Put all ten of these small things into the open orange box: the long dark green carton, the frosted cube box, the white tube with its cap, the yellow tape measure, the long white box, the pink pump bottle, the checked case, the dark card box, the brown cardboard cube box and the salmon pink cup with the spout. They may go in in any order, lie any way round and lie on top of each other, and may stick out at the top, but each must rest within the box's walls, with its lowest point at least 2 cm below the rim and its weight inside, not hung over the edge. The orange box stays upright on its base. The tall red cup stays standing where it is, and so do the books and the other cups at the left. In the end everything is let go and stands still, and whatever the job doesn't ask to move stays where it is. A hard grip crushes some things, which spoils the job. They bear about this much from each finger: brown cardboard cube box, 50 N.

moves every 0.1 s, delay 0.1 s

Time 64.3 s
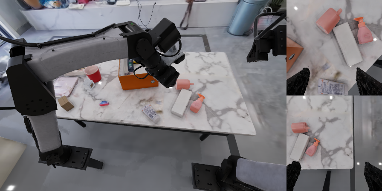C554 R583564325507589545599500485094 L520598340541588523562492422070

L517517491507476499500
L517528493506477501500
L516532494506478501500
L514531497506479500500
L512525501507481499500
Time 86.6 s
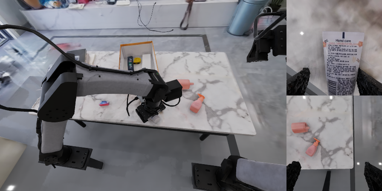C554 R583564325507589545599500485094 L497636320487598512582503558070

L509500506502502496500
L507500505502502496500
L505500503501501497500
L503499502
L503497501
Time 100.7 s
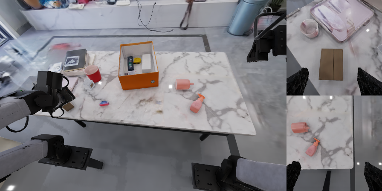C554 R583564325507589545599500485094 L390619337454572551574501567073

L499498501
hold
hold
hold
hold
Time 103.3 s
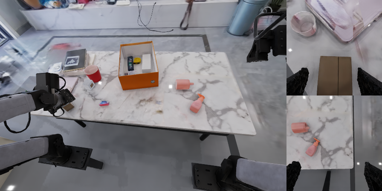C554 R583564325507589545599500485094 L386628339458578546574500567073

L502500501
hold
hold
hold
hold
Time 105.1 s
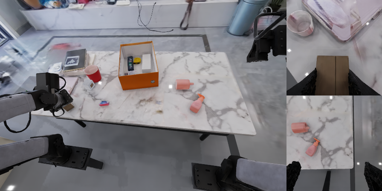C554 R583564325507589545599500485094 L386628340460579547576499566038

L500499500500500500489
L500499500500500500489
L500499500500500500494
L500499500499500500494
L505492500499500500494
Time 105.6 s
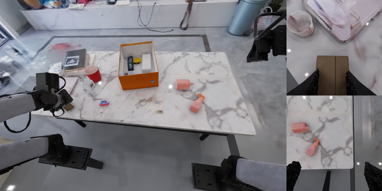C554 R583564325507589545599500485094 L387628340460578547576499566034

L509485500500500500504
L516475503
L518468504501497500500
L520466506500495500500
L520468504499493501500
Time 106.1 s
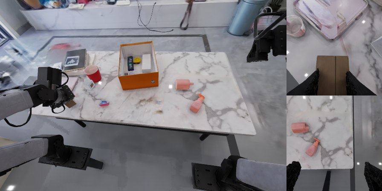C554 R583564325507589545599500485094 L394621342464579550579498561034

L520472504499492501500
L520478504498492502500
L519480506498492502500
L520480510498492503500
L520480513499494503500
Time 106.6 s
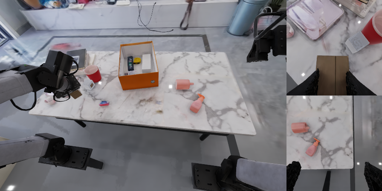C554 R583564325507589545599500485094 L406609347466579551580496560034

L521481514500496503500
L521482515500498503500
L522483517500500504500
L523484519500501504500
L524486520500503504500
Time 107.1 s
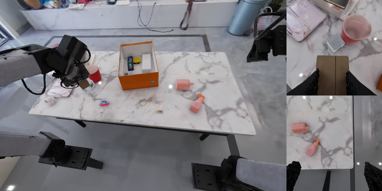C554 R583564325507589545599500485094 L419601355469579553582494557034

L525487521500504504500
L525488523500505504500
L527490524500506504500
L527491525500507504500
L529493525499509505500
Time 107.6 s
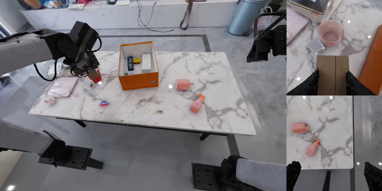C554 R583564325507589545599500485094 L431594364474578557586493550034

L530494526499510505500
L532496526498511505500
L533498526498512504500
L534500526498512504500
L534502527498512503500
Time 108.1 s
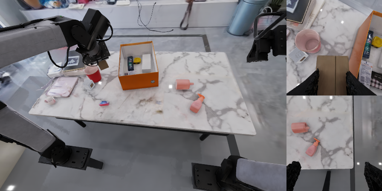C554 R583564325507589545599500485094 L443590375480576561592494538034

L535503528498512503500
L536504529498512503500
L537506529498512503500
L537508528498512503500
L536512527498511503500
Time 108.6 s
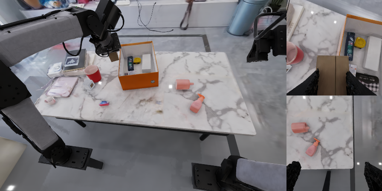C554 R583564325507589545599500485094 L456588387488576564597494525034

L536515527497510503500
L536519527497510503500
L536522526497509503500
L533527524497508503500
L532531523497507503500
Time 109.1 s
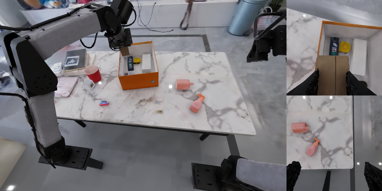C554 R583564325507589545599500485094 L469590398495576565599495514034

L528538520496505503500
L525543517496503503500
L519549511496502503500
L514553507496502503500
L511552505497501502500
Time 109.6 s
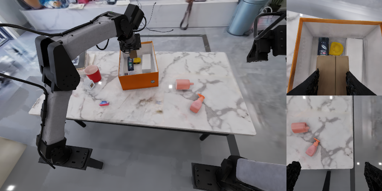C554 R583564325507589545599500485094 L478601405496578563600497509034

L508552505
L508548504
L508544504
L508537505
L508535505
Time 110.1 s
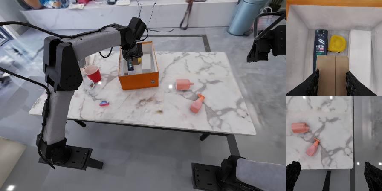C554 R583564325507589545599500485094 L478613404495579561600499509034

L508533504
L507529504
L506529503
L505529502
L505532501
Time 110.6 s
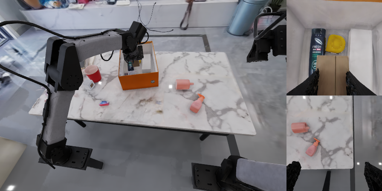C554 R583564325507589545599500485094 L479617405496578562600498509034

L505533501
L505532501
L504529501
L504526500
L504524500
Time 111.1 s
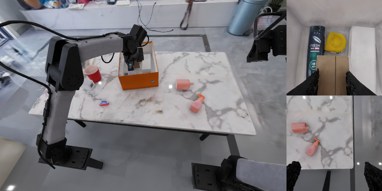C554 R583564325507589545599500485094 L479620405496578562600498509034

L504523500
L504523500
L504523500
L503520499
L501513500
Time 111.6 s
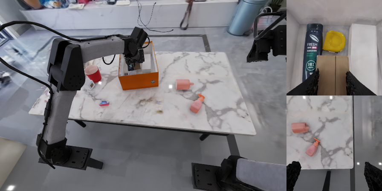C554 R583564325507589545599500485094 L480624405496579562600498508034

L500503501
L500497502
L499497502
L499497501
L498498500
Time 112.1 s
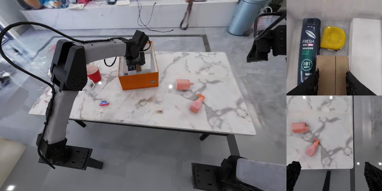C554 R583564325507589545599500485094 L480626405496579561600499508034

L498498500
L498498500
L498498501
L499498500
L499498500
L499498500
L499498500
L498498501
L499498500500500501519
L499498500500500501519
L500498500500500500513
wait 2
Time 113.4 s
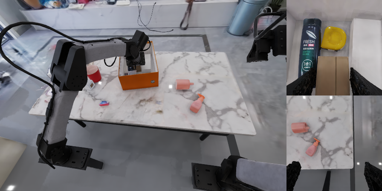C554 R583564325507589545599500485094 L480626405496579561600499508052

hold
R497504500 L500489499
R495508500501501500500 L500480498
R492513500501502500500 L500467497
R490512500503503499500 L500455498
R490510502506504498500 L500445496
R491510502507506498500 L499440494502500499500
R490512503507507498500 L498438491503500498500
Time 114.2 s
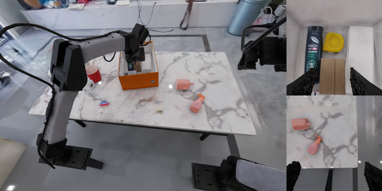C554 R579571324506590543599501484094 L480618406495579561600500508052

R490514505507508498500 L498437490505501497500
R491514506508509497500 L492439487506502497500
R492514506508510497500 L487441485507504497500
R493513506509510497500 L477450481507505498500
R493513506510511497500 L470461480506507499500
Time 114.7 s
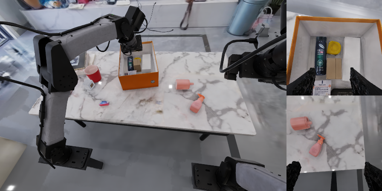C554 R573579323509589546598500479094 L478599402498576565600496507052

R493513506510511497500 L469472482507509499500
R493512507510512497500 L467478487507510498500
R493512507510512497500 L467482488508512497500
R494513507510513497500 L471483488508513497500
R494513506510513497500 L473485488509515497500
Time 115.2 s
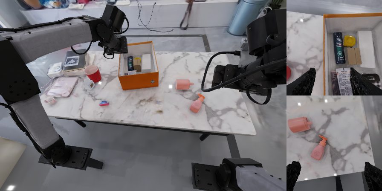C554 R567588323515586549596500471094 L462594392500575567600500501052

R494512506511513498500 L475486488509515497500
R494512506511514497500 L474490488508516497500
R494512506511514497500 L474491489508516497500
R494513506511514497481 L475494489508516497523
R495513506511514497481 L476496488508517497523
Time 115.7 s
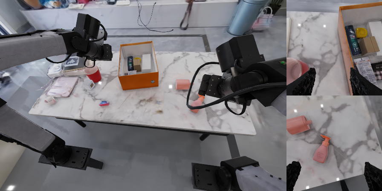C554 R561597323522583552593499462090 L445596385507573568599500490058

R494514505510514497490 L477498488507517497512
R494514506510513497500 L477498488507516498500
R494516506509513497500 L478500488507516498500
R494519505508513497500 L479502488506516498500
R494519504508512496500 L479505488506515498500
